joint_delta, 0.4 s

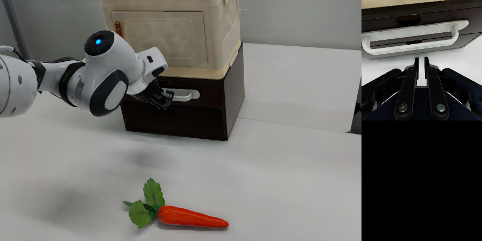R joints 5 30 -5 -90 12 157 -14, 837 12 158, 59 6 -81, 10 -100 0, 13. Camera 59 -615 751, 67 50 -55, 52 -84 -12

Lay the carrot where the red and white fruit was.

R550405425395457429650567
